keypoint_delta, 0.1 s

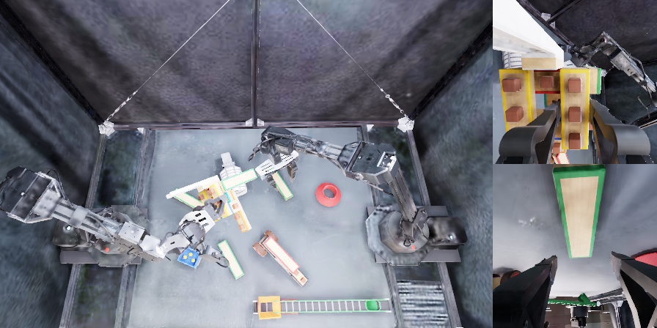R 113 1015 363, 25 87 -43, 87 -1 50, 55. L -87 810 243, 58 44 68, 58 -81 3, 31. Camera 1056, -2 92 40, 100 2 0

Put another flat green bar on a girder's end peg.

R506516491495500497503500502 L500500500482525500518474502
